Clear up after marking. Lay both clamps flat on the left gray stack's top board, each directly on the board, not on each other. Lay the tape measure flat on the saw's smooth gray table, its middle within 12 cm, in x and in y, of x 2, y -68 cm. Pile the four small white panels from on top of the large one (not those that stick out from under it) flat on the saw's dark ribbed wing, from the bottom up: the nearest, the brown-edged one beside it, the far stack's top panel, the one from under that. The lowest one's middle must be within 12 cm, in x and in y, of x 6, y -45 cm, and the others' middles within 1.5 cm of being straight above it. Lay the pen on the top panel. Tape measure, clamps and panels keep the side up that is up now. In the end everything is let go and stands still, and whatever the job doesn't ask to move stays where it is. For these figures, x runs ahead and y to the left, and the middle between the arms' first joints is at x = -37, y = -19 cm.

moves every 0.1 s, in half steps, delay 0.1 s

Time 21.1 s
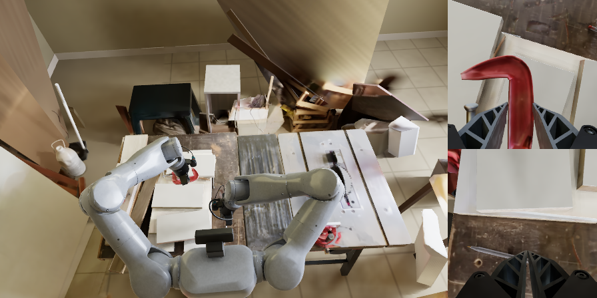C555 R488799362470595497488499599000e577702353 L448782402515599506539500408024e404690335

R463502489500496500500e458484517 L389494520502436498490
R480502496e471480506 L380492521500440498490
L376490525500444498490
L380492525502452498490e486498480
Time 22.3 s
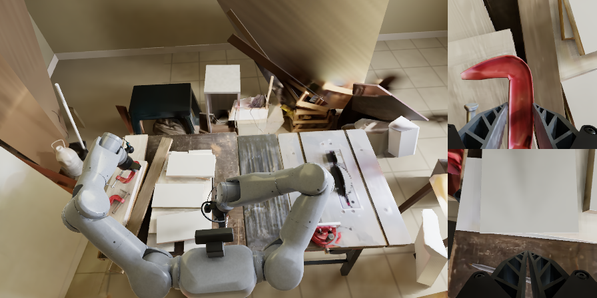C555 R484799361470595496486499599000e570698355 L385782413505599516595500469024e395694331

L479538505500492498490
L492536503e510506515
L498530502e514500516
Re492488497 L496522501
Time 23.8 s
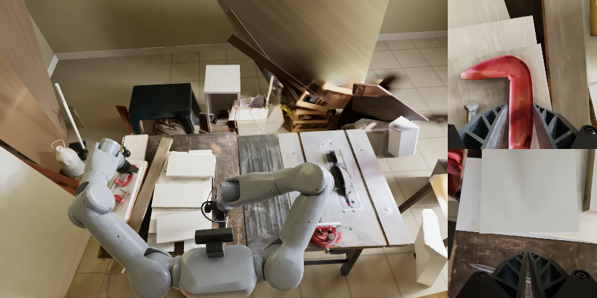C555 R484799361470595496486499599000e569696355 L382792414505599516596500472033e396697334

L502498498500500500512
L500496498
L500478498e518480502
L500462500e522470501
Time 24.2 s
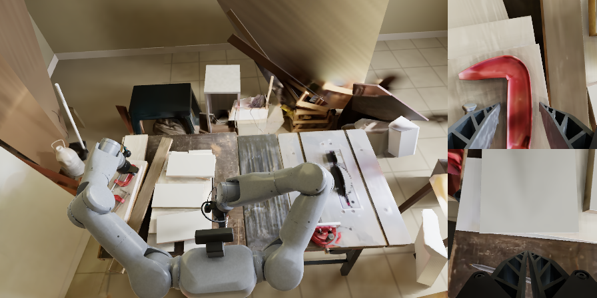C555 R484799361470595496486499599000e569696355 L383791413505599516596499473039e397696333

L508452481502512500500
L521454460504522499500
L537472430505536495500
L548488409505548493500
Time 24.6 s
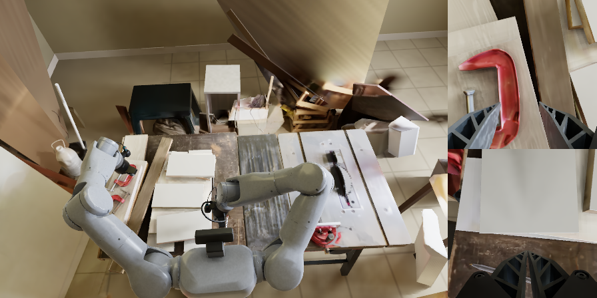C555 R484799361470595496486499599000e569696355 L387783406508598517590500456039e397689325

L558500392505552493500
L562504389505556491500
L564516387503556490500
L560526391505554493500
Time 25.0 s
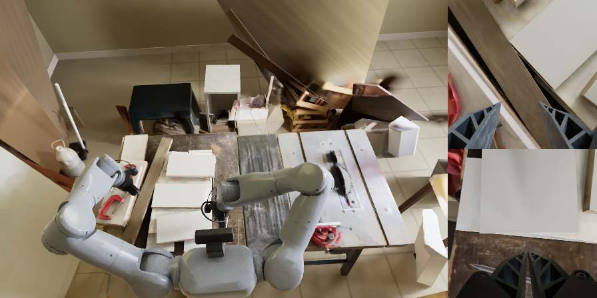C555 R484799361470595496486499599000e569696355 L398785383519597514564499424039e392684309

L557534400505550493500
L550538409503544492500e481512445
L542536421503538494500e485512458
L541532431503534492500
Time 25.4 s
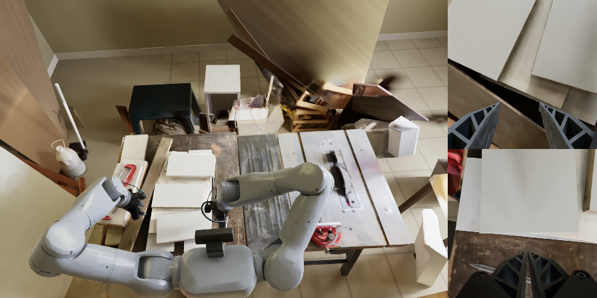C555 R484799361470595496486499599000e569696355 L408793364526596509535499406039e389684297

L533528444503528494500
L528526453502522496500
L521518464502518498500
L518514472500514498500
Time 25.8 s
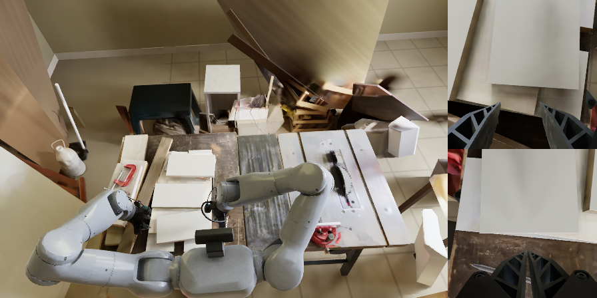C555 R484799361470595496486499599000e569696355 L413799354530595505517500401039e388684294

L510506485500508498500
L502500496
L500498502
hold
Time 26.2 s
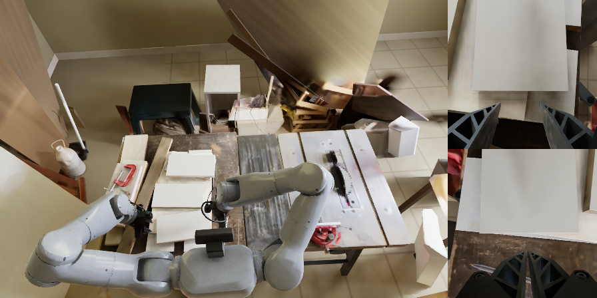C555 R484799361470595496486499599000e569696355 L414799352531595504514500401039e388685293

R496510501 L504508500500498500460
R493518505498498500500 L508518501500496500460
R492524503 L510524499500496500475
R492526503498496500500 L510524497500498500495
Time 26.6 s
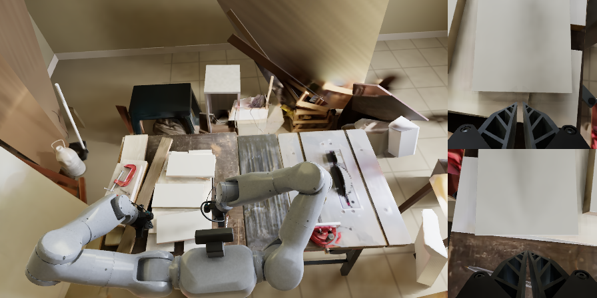C555 R483802362470595496485500599000e567698356 L415802352530595505516500401000e387686294

R492526499 L510522497
R494526497 L510522499
R494522497 L508520501
R496518498 L508516501
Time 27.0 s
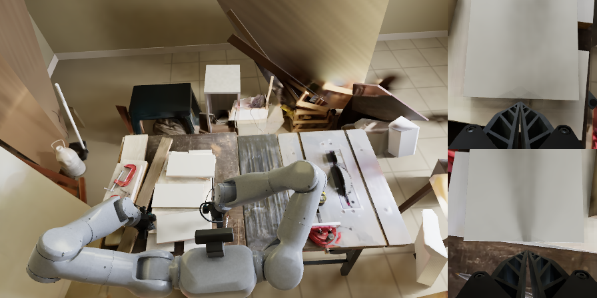C555 R481806362470595495484500599000e564700359 L417807352530595505516500401000e386688296

R494510497 L508508501
R490504497 L510502501
R488502497 L512500501
R490502497 L512500501
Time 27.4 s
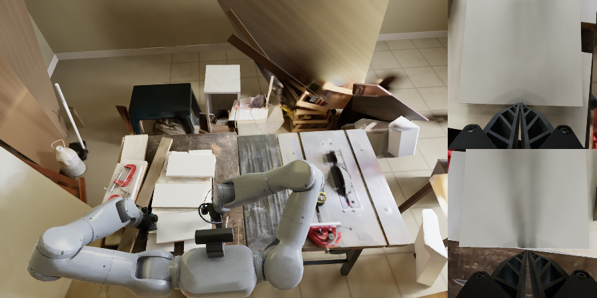C555 R479807362470595495484500599000e563701360 L418808352530595505516500401000e385689298

R488502497 L516500502
R482500496 L518500502
R485498494 L518500502
R485496494 L518498500
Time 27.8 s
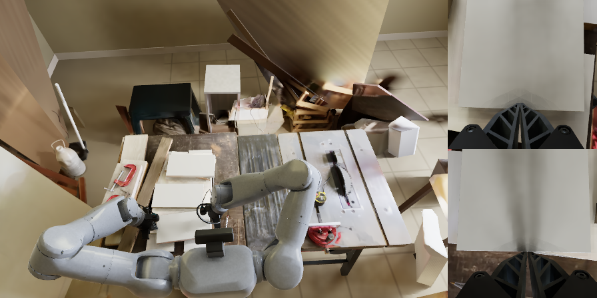C555 R479808362472596495484500599000e561701361 L418808353528596505517500401000e385690298

R487496494 L518498500501500494500
R487496494 L518498500501500494500
R487496494 L518498500501500494500
R487496494 L518496500501502494500
R487496494 L518496500501502494500
R487496494 L518496500501502494500
R483482494 L520484500501502494500
R481470494 L524472501
R488452499501498506500 L530456504
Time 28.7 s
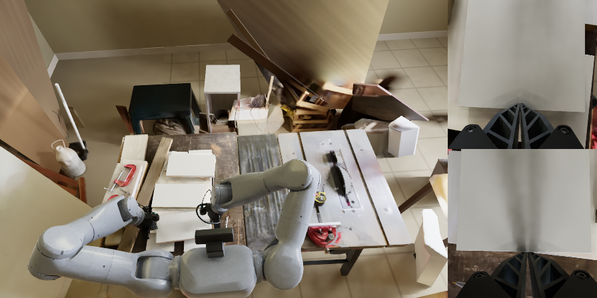C555 R479806362473596495485501599000e562700360 L418806353528596505517500402000e385689297

R496442503501498506500 L536446504501502494500
R518450516501500508500 L560456522503504494500
R541462529501500508500 L581470532503504494500
R562476536499502506500 L604484537501506492500
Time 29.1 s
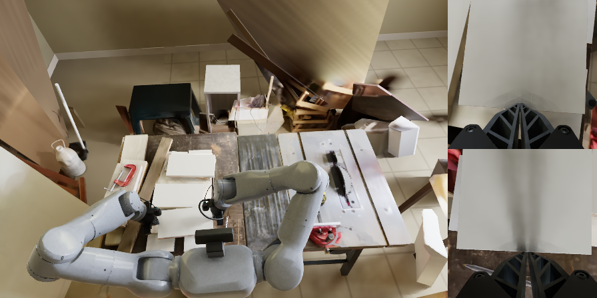C555 R486799365473596495485501599000e569696354 L425798357527596506518501402000e388686300

R571484541501502506500 L616490543499508492500
R583486547501504508500 L627492548499508492500
R589484549499504508500 L633492551501508494500
R590484552499504508500 L635494551501510494500
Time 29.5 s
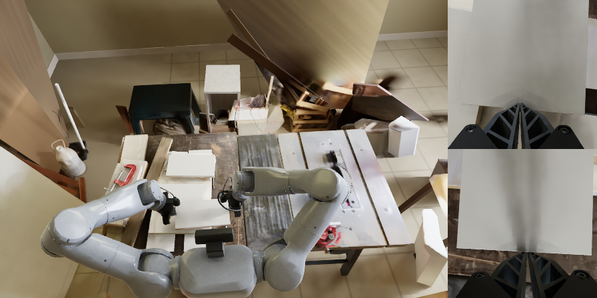C555 R507799375474596495487501599000e582697346 L446797368527596505517501401000e392688316

R590486552501502508500e564524452 L636496553499510494500
R592492552501502510500e558530457 L636498553499510494500
R591496550499504510500 L636500555501510494500e569524593
R593500550499504508500 L638502554501508494500e572532586
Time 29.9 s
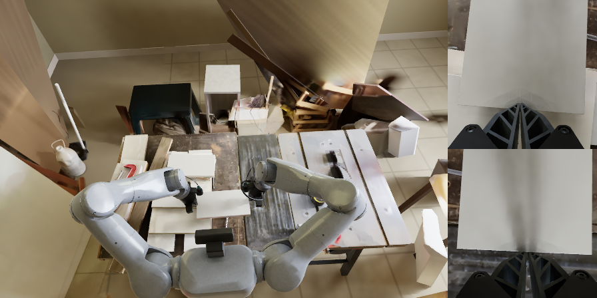C555 R530799386472596496489501599000e592700338 L469799380527596504514500401000e406689336

R593504550501504506500 L640506554501508492500
R589510547501504506500 L635508551501508492500
R583510545499502506500 L631508549501508492500
R576514540499502506500 L623508546501508494500
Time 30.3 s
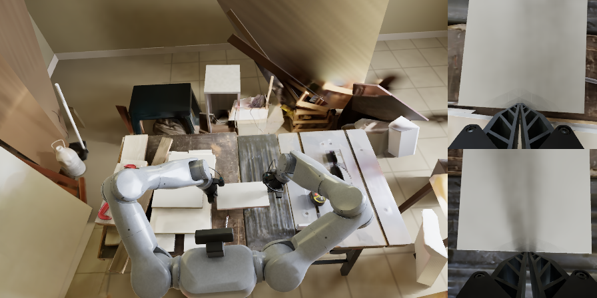C555 R552801397472596498492500600000e596704335 L491802392528596504511501401000e422696350

R570516537e507528509 L618508541499506494500
R563516532 L610508536499506492500e572546535
R555514531499502506500 L603506533501506492500e567546527
R545514526 L594508526499504494500
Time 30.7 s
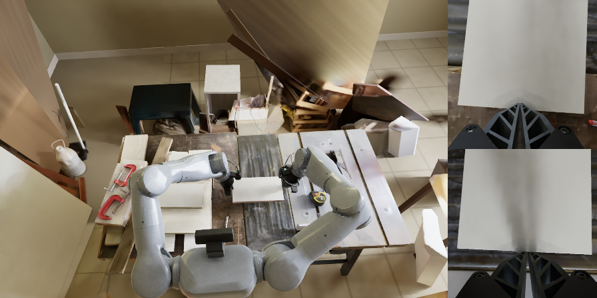C555 R569805404472596498493500600000e597709337 L508806402528596503509501400000e437704358

R535518525 L584510521499504494500
R518528518 L567522514501504494500
R504536513 L552530506501504494500
R489536505499498506500 L539530497499504494500
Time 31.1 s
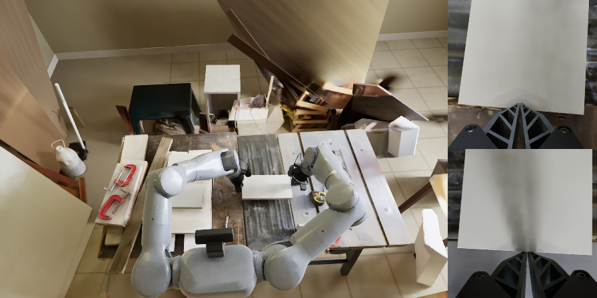C555 R579811408472596498494500600000e596713341 L517811406528596503509501400000e447711360

R480532501 L529526494499504494500
R476522501499498506500 L525518493499504494500
R476514501499498506500 L523512493499504494500
R475504503501498506500 L523502493501504494500
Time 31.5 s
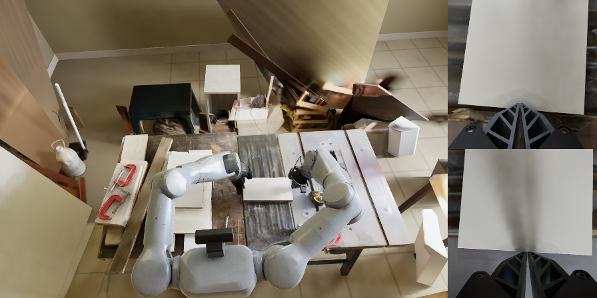C555 R579817408472596498495501600000e595715343 L518817407528596503508500400000e449715361

R475498503501498506500 L523496493
R475496503501498506500 L523492493
R475496503499498506500 L523492491499502494500
R475496503499498506500 L523492491499502494500
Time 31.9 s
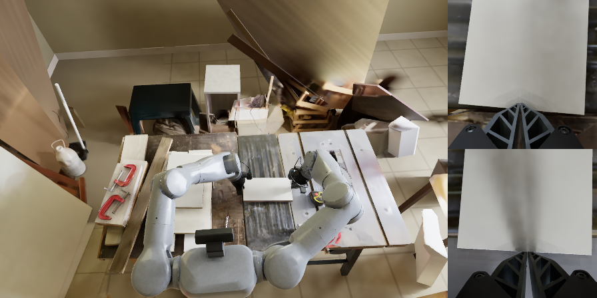C555 R579817408472596498495501600000e594716343 L518817407528596503508501400000e449716362

R475496503501498506500 L523492493499502494500
R474496501501498506500 L523492491499502494500
R474496501501498506500 L523492491499502494500
R476496501501496506500 L523492491499502494500
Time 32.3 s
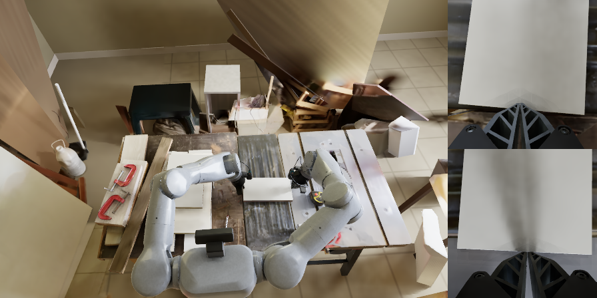C555 R579817408472596498495501600000e594716344 L518817407528596503508501400000e449716362

R476496501501496506500 L523492491499504494500
R490498501500498504500 L510496497500502498500
R504502499498500500500 L496498501500498500500
R512498500 L486494500
R522494501 L478490499
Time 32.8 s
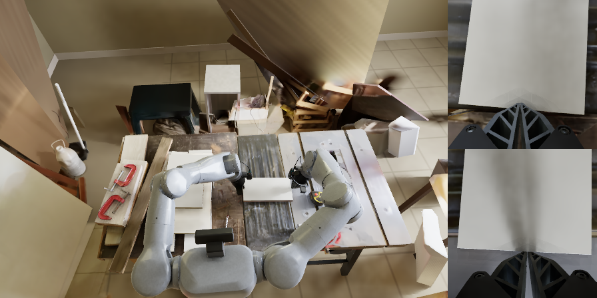C555 R580817408472596498494501600000e594715343 L517817406529596503508500400000e448715361

R516480498 L484474502
R506466497 L492460503
R478454497 L478450499502502498500
R458454497502500500500 L456446497504502499500
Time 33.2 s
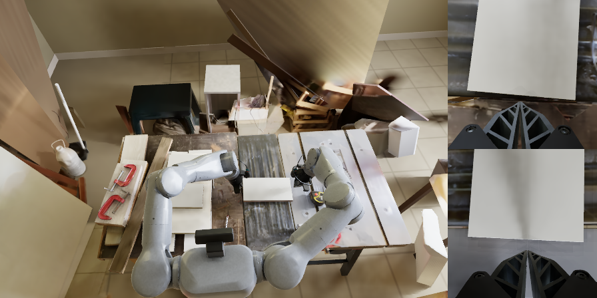C555 R581811408473596497495501600000e595713342 L514811406529596503508501400000e443710360

R425468491504500502500 L422458496506500501500
R403482488 L400470496510502499500
R383488481504500502500 L378476491510502499500
R375486484e494488501 L373472486508500499500
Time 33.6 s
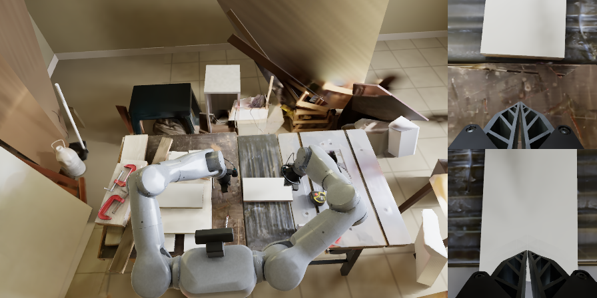C555 R562806406472596501497499600000e595709340 L495804405529595508506507400000e428701354

R371486480504498502500 L371472488508500499500e390478448
R371488480 L372476488510500499500e393486440
R374492476502498500500 L375480486508500499500
R371492480 L373482486508500499500
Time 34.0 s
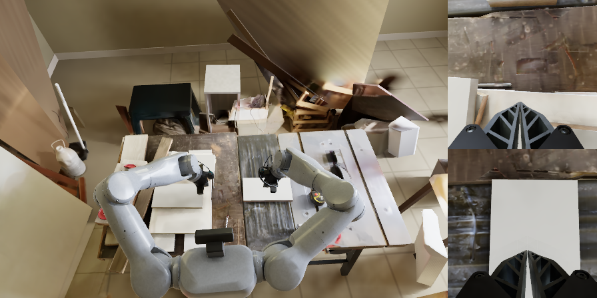C555 R536803404471595504499495600000e591706343 L468800402529595514504514401000e407697343

R372492476502498500500 L371486488510500499500
R374494478 L371490486510500499500
R374494476502498500500 L373494486510500497500e422522418
R374494476e448510544 L373496486508500497500e426532418
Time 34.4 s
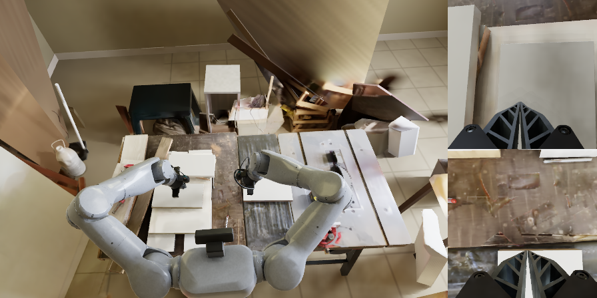C555 R511801401470595507500493600000e582705351 L441798400529593521501522402000e392697328

R384496475502498500500e448514542 L385500488508498497500
R392498478 L390498492510498499500
R406498480502498500500 L404500492506500499500
R415498485 L414500493506498499500
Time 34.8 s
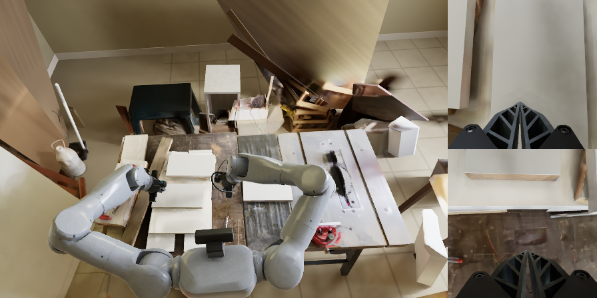C555 R489799398469595509501490600000e571706358 L419798397530592525500527404000e381703314

R431500485 L428500495506498499500
R441498489 L440498497506500499500
R455498492 L452498498
R465500494502500500500 L464500498e487524478
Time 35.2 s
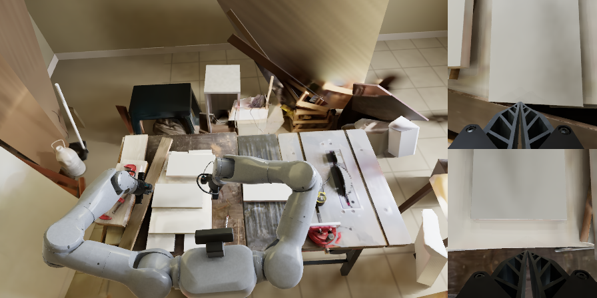C555 R476798396469595509500490600000e563706362 L406799396531591529499530405000e378707308

R482502496e480488501 L480500500e492518487
R495502493e488486499 L496498501
R502500500
hold
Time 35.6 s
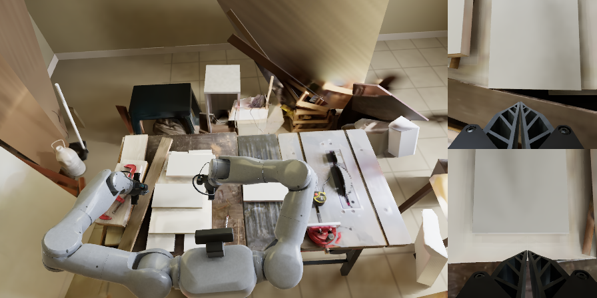C555 R474798395469595510501489599000e560705363 L404799396530591529500530405000e376710305

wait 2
L504500480
L511502461502498498500
L516504450
L518500450
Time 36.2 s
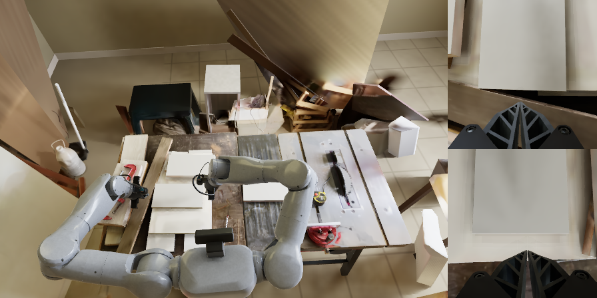C555 R474798395469595510501489599000e560705363 L404800388530591529501530405000e374713299

L519496464
L515494476502498496500
L504508486
L497524496
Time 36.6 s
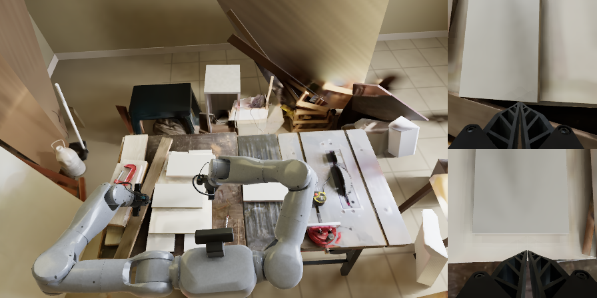C555 R474798395469595510501489599000e560705363 L407800382531590530502531405000e373717291

L500530500
L500532500
L500526500
L500522500
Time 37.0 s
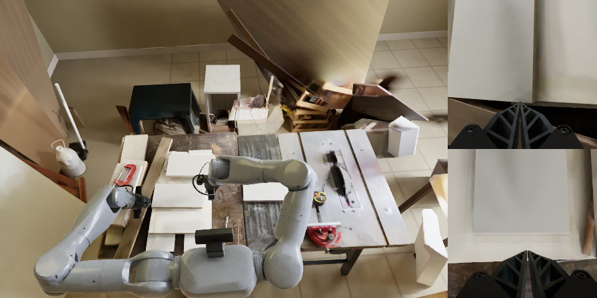C555 R474798395469595510500489599000e560705363 L407806382531590530502531405000e372721292

L510512501
L522506499
L530502500
L530502500
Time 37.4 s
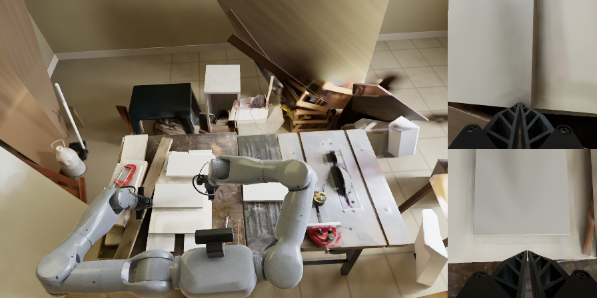C555 R474798395469595510500489599000e560705363 L410808382530591530502531405000e372723292

L518486500
L504470499
L486460514
L478458528
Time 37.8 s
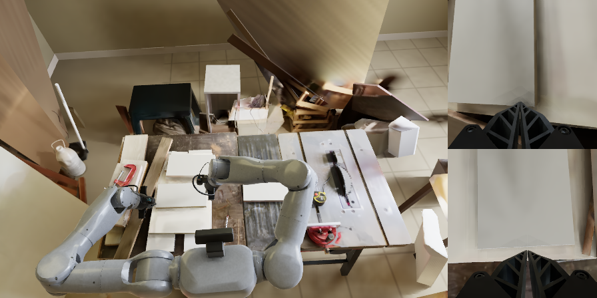C555 R474798395469595510500489599000e560705363 L411802383531591529501530405000e372722293

L482472546e509448541
L480492550
L479502540497502506500
L484504530
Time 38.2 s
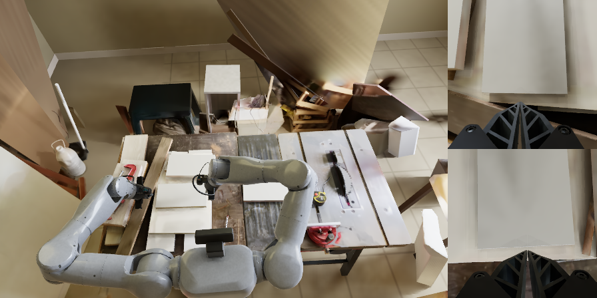C555 R474798395469595510500489599000e560705363 L408798393531590530502531405000e374715300

L492502517
L495502505
hold
hold
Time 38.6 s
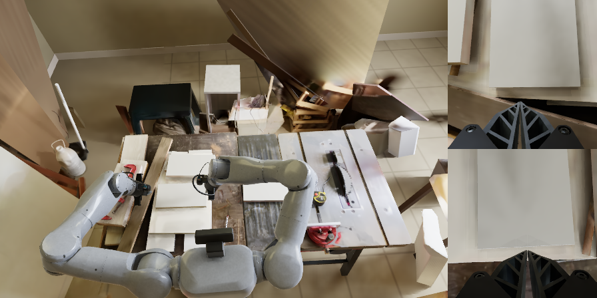C555 R474798395469595510500489599000e560705362 L407798395531590530501531405000e375712304

hold
R509502505500496500500 L502502498500496500500
R521504511500492500500 L504506497500494500500
R524502517500494500500 L509506495500494500500
R520500517500496500500 L507506495
R507508511 L508510497
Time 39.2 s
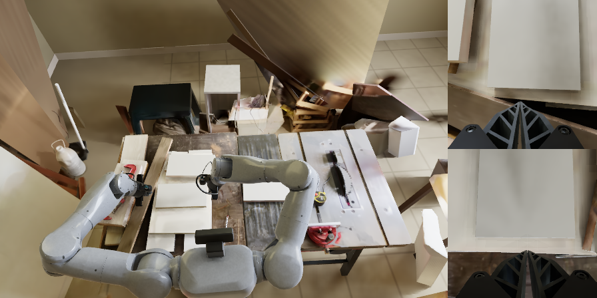C555 R478800396469595507494490599000e561705362 L408799394529590531505531405000e375712304

R497516508 L508518499
R494522501 L508524497
R494522501 L508524497
R492522501 L508524497
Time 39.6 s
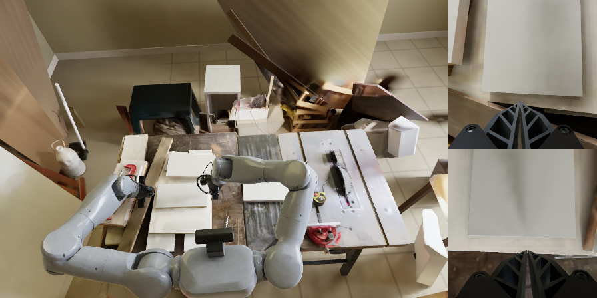C555 R477803397469595508494490599000e560707363 L410803394529590532505531405000e375712305

R492522501 L508522499
R494520499 L508518499
R496516501 L506514499
R494508501 L508508499
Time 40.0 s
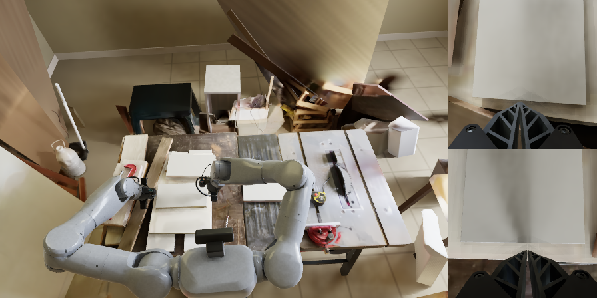C555 R476807397469595508494490599000e559709364 L411807394529590531505531405000e376712307

R492502501 L510504499
R488500500 L512500500
R488500502 L512500500
R484500502 L516500500
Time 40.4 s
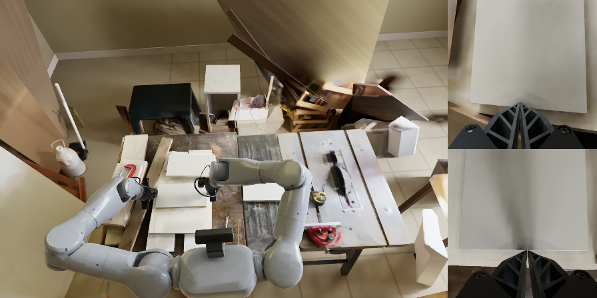C555 R474807397469595508494490599000e557709365 L413807394529591531505531405000e376712308

R478498501 L524500501
R480496500 L522500499
R480494498 L521498495
R480492496501498506500 L521498495
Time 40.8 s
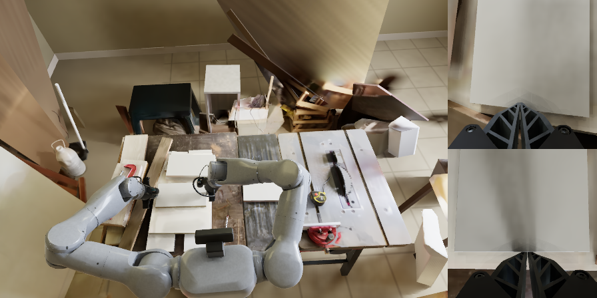C555 R474808398471595508496490599000e556710365 L412807395527591532506531405000e376711309

R480492496501496506500 L521498495
R480492496499496506500 L521498493
R480492496499498506500 L521498493
R480492496499498506500 L521498495
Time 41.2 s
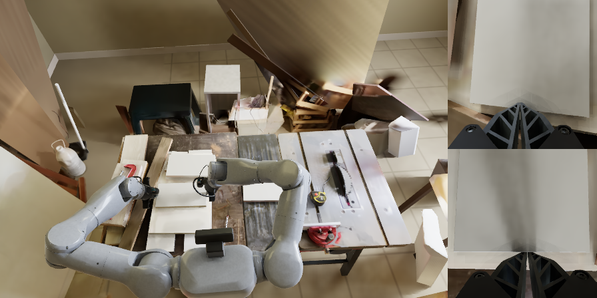C555 R474808398471595508495490599000e556710365 L412807395527591532506531405000e376711309

R480492496499498506500 L521498495
R479478493499498506500 L525484493
R476464495499498506500 L527470493
R492452499501498506500 L542460499501504494500
R508446501501498506500 L556456501501504494500
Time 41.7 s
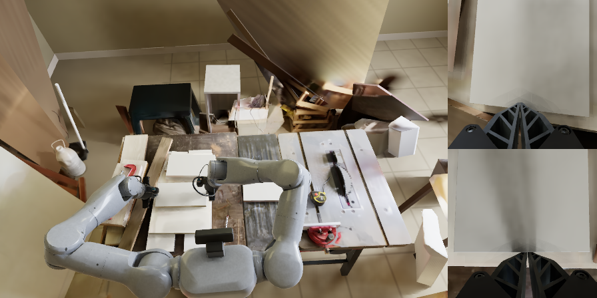C555 R475805397472596508496491599000e558708364 L414804395526591532507531405000e377710309

R536452504501498506500 L584460502501506494500
R555458509503498508500 L604466505501506494500
R573460509501498508500 L622470505500508496500
R583458510501498508500 L630468504500510496500
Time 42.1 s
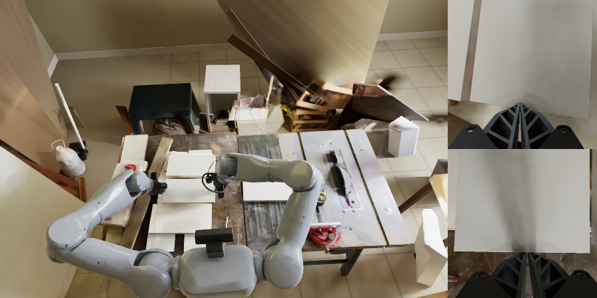C555 R490799399472596508495491599000e568703358 L428798398526591532509531405000e381705315

R595456514501500508500 L643466504500510496500
R603454513501500508500 L651468505499510496500
R607462515503500506500 L657474503499510496500
R607470515503500508500 L657482505500510496500e561494580
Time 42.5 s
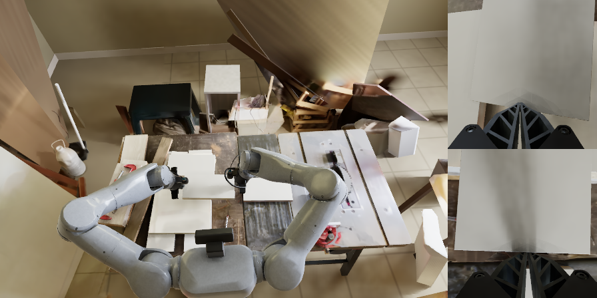C555 R515794401473596508496491599000e583701348 L453792401526591532508531405000e390700328

R607480513501500508500 L657490505500510496500e566506583
R611486516501500508500 L659496506501510494500
R607496515503500508500e555534450 L655506505501510494500
R603504515503502508500e548538458 L651512505499510496500
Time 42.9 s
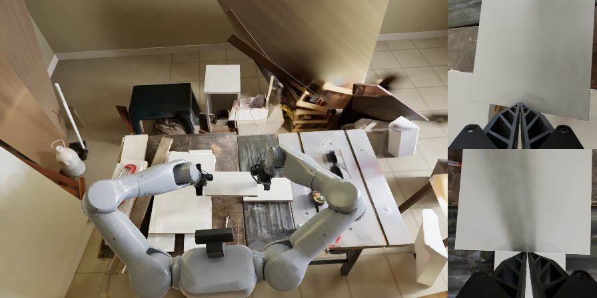C555 R541794404472596508495490599000e594704338 L480793404527591532507532405000e405701343

R591512511501502508500 L641518501499508496500
R585514513501500506500 L635518503501508494500
R573514511501500506500 L623516499501508494500
R567514510501500506500 L615514498501506494500
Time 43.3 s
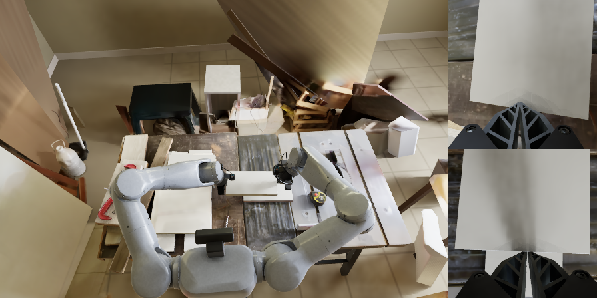C555 R563798407472596509497490599000e600710332 L501798407526591532505531405000e421705355

R558516507501500506500 L605514497499506494500
R550518506499500506500 L597516498499506494500
R530528506499500506500 L577524496499506494500
R514536504501498506500 L562532492501506494500e547518512
